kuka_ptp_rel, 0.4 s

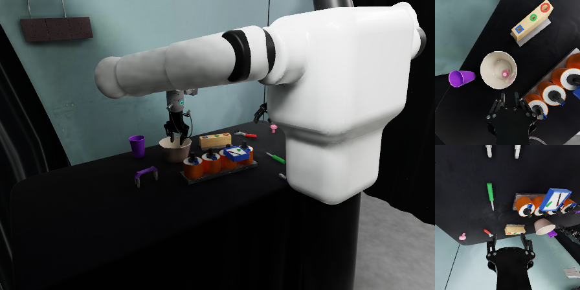R joints 112 59 -127 -117 -37 -17 44, 435 -175 167, 45 17 -88, -9 98 15, 71. L joints -84 31 90 -79 -72 68 1, 536 150 116, 27 -8 -96, -72 -67 -15, 32. Camera -438 532 525, 80 -46 -39, -50 -87 -1

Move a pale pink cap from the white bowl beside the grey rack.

R: GRIP(72.4)
L: PTP_REL {A1 3.83, A2 -4.62, A3 -5.51, A4 7.43, A5 -29.20, A6 -2.80, A7 30.47}
L: GRIP(31.1)
